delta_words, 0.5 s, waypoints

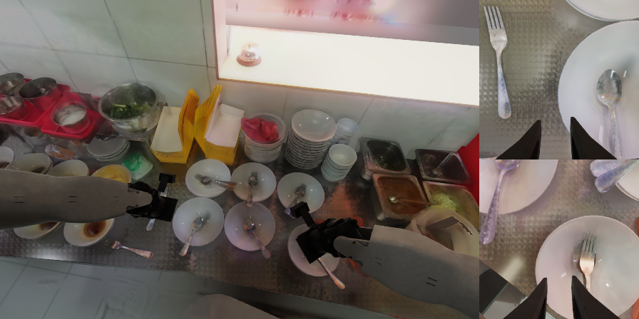R 192 687 213, -15 96 25, 87 0 50, 21. L -225 714 320, 7 96 28, 98 -1 -22, 25. Base. Head 21 53. Camera 834, 1 80 60, 100 -1 0

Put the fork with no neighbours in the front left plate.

R right 60 up 10 near 28 tipaway 1 ccw 3 tipleft 1 open 1 L left 48 down 7 away 17 tipaway 8 ccw 1 tipright 2 open 6 B500500500
